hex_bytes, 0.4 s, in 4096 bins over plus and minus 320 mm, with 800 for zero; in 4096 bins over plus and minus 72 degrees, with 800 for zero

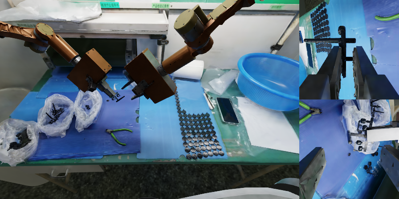R -65 364 364, -70 70 11, -64 -69 35, 43. L -139 391 381, 66 70 -28, -70 70 11, 7. Base. Head -10 48. Camera 582, 1 74 67, 100 -2 0

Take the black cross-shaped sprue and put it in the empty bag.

80180B7DE7F87FC801801800800800800800800FFF800800800800800
